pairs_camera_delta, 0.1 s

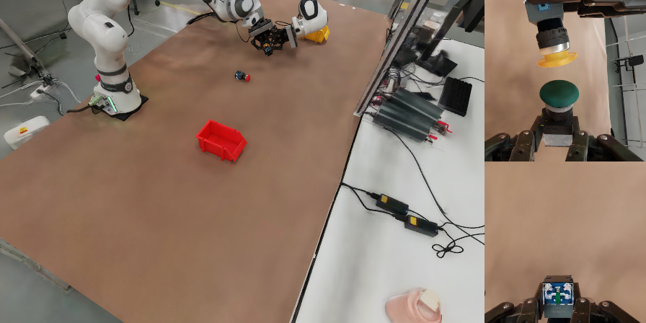R 140 -593 1431, 41 65 64, -90 38 19, 34. L 128 -679 1529, -92 25 29, -38 -70 -61, 36. Camera 865, 6 -60 -80

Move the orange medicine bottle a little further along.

R: position x=-12 y=+13 z=-2 rotation rx=+3.3 ry=-0.8 rz=+9.0 grip=-34 | L: position x=+12 y=+12 z=-7 rotation rx=-7.8 ry=+1.4 rz=-5.0 grip=-36
